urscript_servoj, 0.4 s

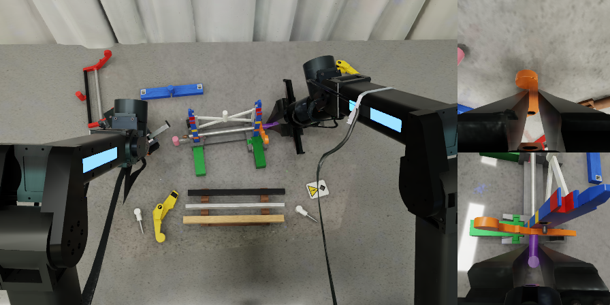R joints 7 142 96 -27 -29 95, 492 -99 63, 19 52 -83, 97 4 25, 11. L joints -7 135 75 -7 -8 -35, 477 221 34, 41 11 -91, -48 87 -11, 9. Camera 148 36 761, 37 -4 -93, -9 -100 0
servoj([0.1267, 2.4721, 1.6736, -0.4724, -0.5013, 1.6593]) # right
rq_move(221) # right
servoj([-0.1166, 2.3606, 1.3173, -0.1161, -0.1446, -0.6143]) # left
rq_move(227) # left

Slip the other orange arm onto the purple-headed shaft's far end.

rq_move(255) # right
servoj([-0.0258, 2.2785, 1.2450, -0.0935, 0.1915, -0.6803]) # left
rq_move(255) # left
